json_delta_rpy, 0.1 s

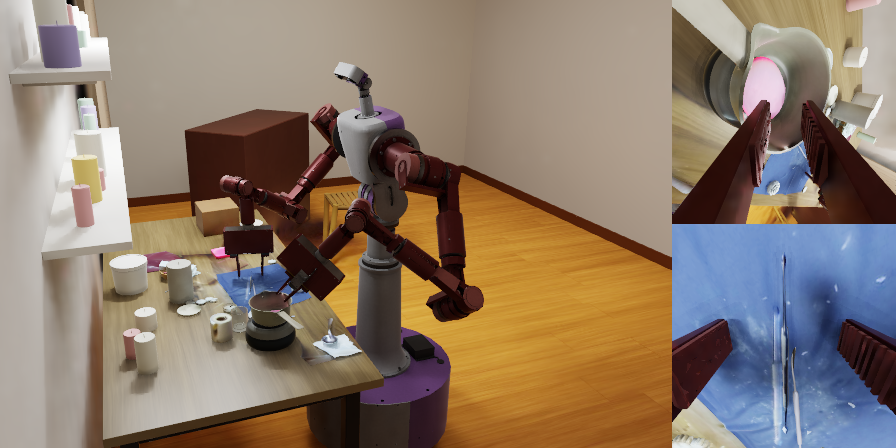R 477 -12 25, 0 1 -100, -97 25 0, 70. L 479 431 152, 51 -41 -76, 59 -47 66, 20. Base. Head 0 57. Camera 847 1822 873, -33 -88 -34, -94 35 0

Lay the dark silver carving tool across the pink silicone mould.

{"right": {"position": {"x": 1.0, "y": 0.0, "z": -0.6}, "rotation": {"roll": 0.0, "pitch": -0.2, "yaw": 0.0}, "grip": 0.67}, "left": {"grip": 0.21}}
